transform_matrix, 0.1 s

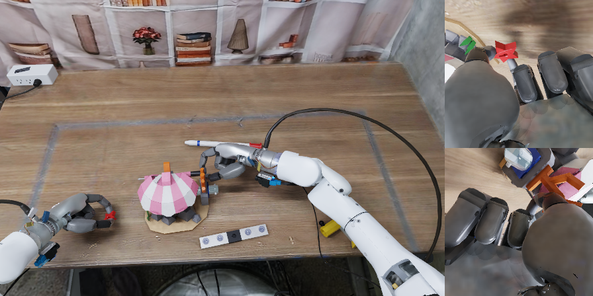R 494 10 85, -31 73 -61, -95 -27 15, 0, tips -40 -160 226, -41 -165 226, -14 -138 140, 5 -143 133, 21 -150 124. L 409 259 42, -5 -64 -77, 89 32 -33, 20, tips -64 153 219, -63 182 219, -32 150 130, -10 154 129, 2 168 110. Camera 34 -9 875, 57 -4 -82, -7 -100 0
right matrix: 0.053 -0.950 -0.307 0.494 -0.630 -0.271 0.728 0.010 -0.775 0.155 -0.612 0.085; gripper: 0.000; thumb: -0.040 -0.160 0.226; index: -0.041 -0.165 0.226; middle: -0.014 -0.138 0.140; ring: 0.005 -0.143 0.133; little: 0.021 -0.150 0.124
left matrix: -0.459 0.887 -0.053 0.409 0.699 0.324 -0.637 0.259 -0.548 -0.330 -0.769 0.042; gripper: 0.020; thumb: -0.064 0.153 0.219; index: -0.063 0.182 0.219; middle: -0.032 0.150 0.130; ring: -0.010 0.154 0.129; little: 0.002 0.168 0.110

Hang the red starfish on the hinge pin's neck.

right matrix: 0.052 -0.950 -0.308 0.494 -0.629 -0.271 0.729 0.010 -0.776 0.156 -0.612 0.085; thumb: -0.040 -0.159 0.226
left matrix: -0.534 0.844 -0.044 0.425 0.590 0.335 -0.734 0.251 -0.605 -0.418 -0.677 0.050; gripper: 0.012
